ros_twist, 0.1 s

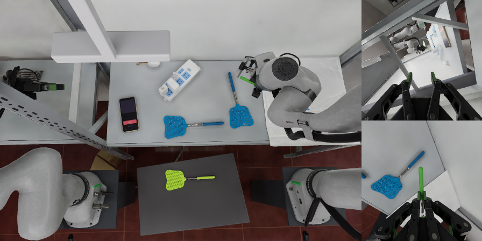R 411 -263 406, 25 -10 -96, 83 -48 27, 12. L 387 539 467, -4 -100 1, 40 -3 -91, 59. Camera 19 66 1364, 25 0 -97, -2 -100 0

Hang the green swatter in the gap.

right_twist: {linear: {x: -0.065, y: 0.284, z: 0.013}, angular: {x: -0.41, y: 0.16, z: 1.50}}
right_gripper: {position: 0.000}
left_twist: {linear: {x: -0.001, y: -0.025, z: -0.006}, angular: {x: 0.00, y: 0.00, z: 0.00}}
left_gripper: {position: 0.059}
